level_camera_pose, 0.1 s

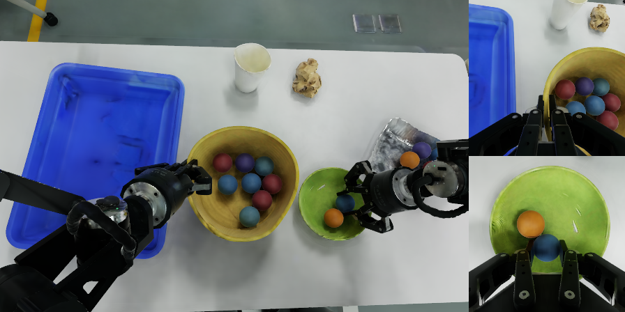R 290 679 120, -24 97 1, -27 -7 96, 39. L -32 571 162, 31 78 54, 95 -26 -17, 9. Camera 714, 8 95 30, 100 -8 0
R572670280476597501473493596039 L492643291531578554595474483009

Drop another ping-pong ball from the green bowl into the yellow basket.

R573658281472596502473490596035 L492643290531578555595474483000
